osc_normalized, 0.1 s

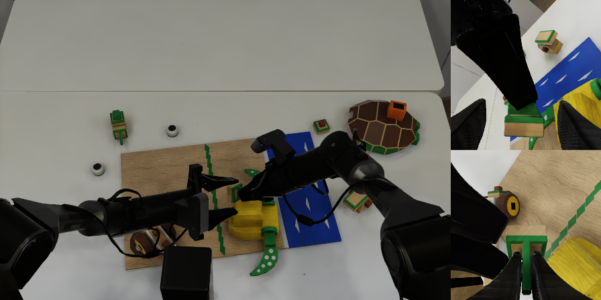R 312 -42 162, 3 72 -69, 69 -51 -51, 5. L 298 -12 166, 41 -87 -29, -62 -4 -78, 54. Camera -239 -34 1082, 58 3 -82, 6 -100 0

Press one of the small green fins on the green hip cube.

[0.000, 0.000, 0.000, 0.000, 0.000, 0.000, 1.00, 0.009, 0.068, 0.035, 0.011, 0.067, 0.077, -0.10]
